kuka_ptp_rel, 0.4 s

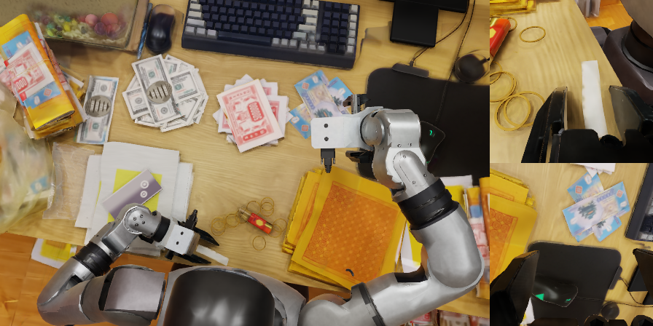R joints -105 -74 77 -4 22 28 75, 324 -142 204, 26 17 -95, 93 24 29, 75. L joints 13 52 -19 -20 -8 -13 -69, 77 62 9, -22 -84 -49, -97 25 0, 33. Camera 80 -8 944, 20 4 -98, 19 -98 0

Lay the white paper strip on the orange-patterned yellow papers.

R: GRIP(76.0)
L: PTP_REL {A1 0.10, A2 0.16, A3 0.26, A4 -0.29, A5 -0.45, A6 -0.34, A7 0.47}
L: GRIP(0.0)
